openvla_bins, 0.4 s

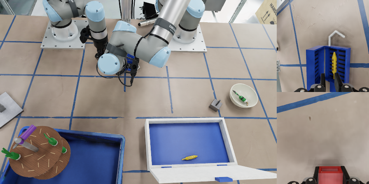R -197 -190 1014, -6 50 87, 24 -84 49, 39. L -73 -159 935, 12 -20 97, -22 95 22, 19. Camera 813, 6 -50 -86

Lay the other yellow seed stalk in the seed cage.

128 128 128 128 128 128 0 128 123 115 128 128 128 55
